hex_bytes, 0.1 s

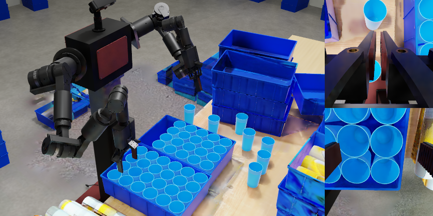R -144 1073 1144, 3 100 -1, -55 1 -84, 86. L 193 1014 1665, 28 90 -34, -57 -12 -81, 5. Camera 1268, 0 56 83, 100 0 0

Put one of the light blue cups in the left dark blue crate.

80080080080080080000071A7EA86E839778834E7E
